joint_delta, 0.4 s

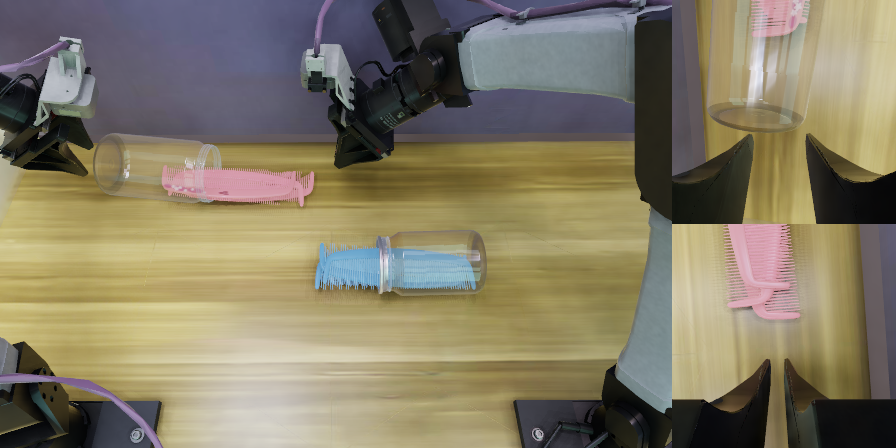R joints 30 115 81 -24 -39 -44, 358 -4 65, 4 75 -66, 100 -7 -2, 10. L joints 17 103 79 -70 36 109, 333 338 100, 13 -58 -81, -99 -4 -14, 39. Camera -72 1 572, 53 0 -85, 0 -100 0

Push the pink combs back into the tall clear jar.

R500513512501501501499 L501492516500498495501
